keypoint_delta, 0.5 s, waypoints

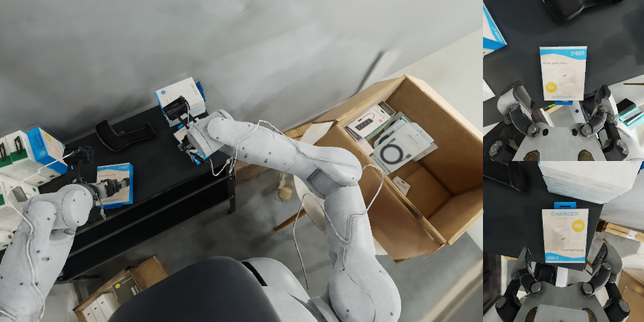R -143 790 382, -33 86 39, 77 0 64, 120. L -401 788 225, -7 87 49, 99 0 13, 120. Camera 862, 0 94 35, 100 0 0

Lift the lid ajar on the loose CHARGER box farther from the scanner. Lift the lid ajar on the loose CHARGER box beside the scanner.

R492552511501501499501501499 L498553512
